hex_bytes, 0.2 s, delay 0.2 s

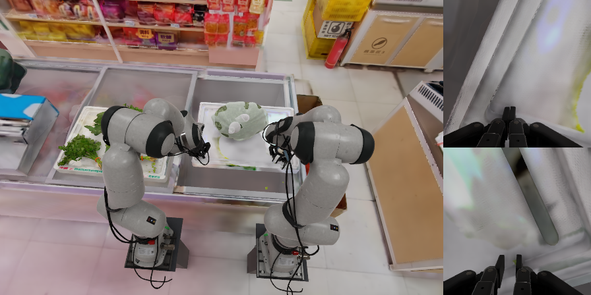R 321 1178 607, -17 98 -12, 85 8 -52, 19. L -85 1182 631, 25 96 -9, 90 -20 39, 4. Camera 1226, 1 86 50, 100 -2 0

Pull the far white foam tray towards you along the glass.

74885A8158007F3803F3073D7988118067F4811CBB
